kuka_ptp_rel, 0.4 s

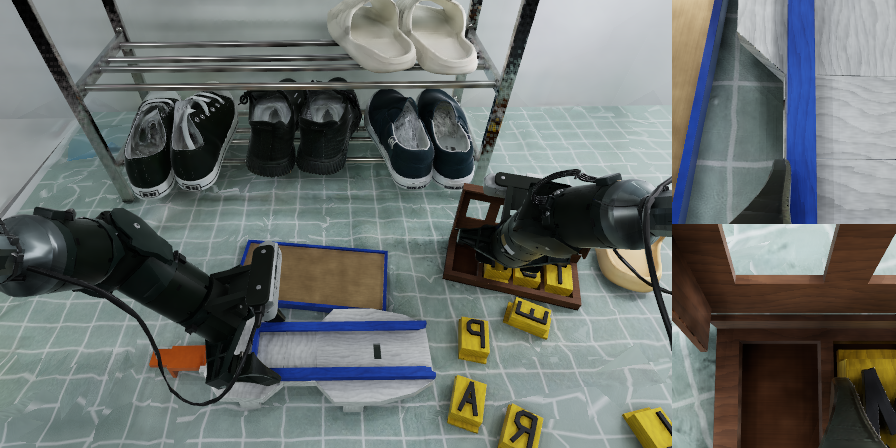R joints 23 106 -58 -45 27 77, 403 -217 38, 48 -17 -86, -30 -95 2, 35. L joints -11 92 -43 -53 48 113, 245 113 58, 0 -55 -83, -100 0 0, 74. Camera 2 35 527, 69 0 -72, -1 -100 0

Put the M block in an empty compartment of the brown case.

R: PTP_REL {A1 -0.09, A2 -0.07, A3 0.49, A4 -0.82, A5 -0.37, A6 0.80}
R: GRIP(0.0)
L: GRIP(50.5)
